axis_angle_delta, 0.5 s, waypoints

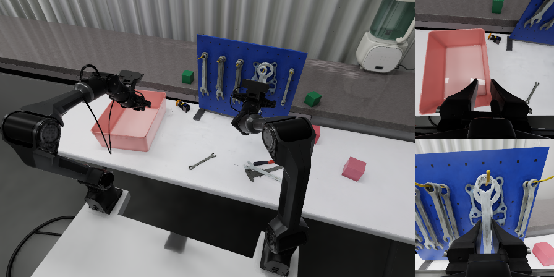R 493 -122 245, 100 -8 -2, -8 -100 -1, 18. L 300 298 202, 57 0 -82, 1 -100 0, 26. Camera -303 -180 765, 66 22 -72, 32 -95 0

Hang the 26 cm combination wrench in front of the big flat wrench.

right position: 1.2 -0.3 -0.2; rotation: 0.56 -0.40 -0.72 1.0; gripper: 0.0
left position: 0.0 0.1 -0.1; rotation: -0.35 0.91 0.22 0.1; gripper: 2.6
